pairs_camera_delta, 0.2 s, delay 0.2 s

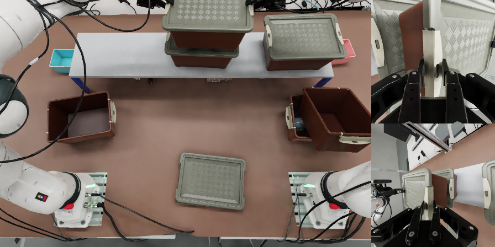R 217 -393 732, -70 13 70, 70 30 65, 27. L -60 -411 760, 76 21 61, 65 -19 -74, 27. Camera 1036, -3 -32 -95

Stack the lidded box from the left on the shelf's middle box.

R: position x=-14 y=-19 z=+26 rotation rx=+0.9 ry=-1.6 rz=-0.5 grip=-27 | L: position x=-12 y=-13 z=+11 rotation rx=-0.3 ry=-0.3 rz=-0.3 grip=-27
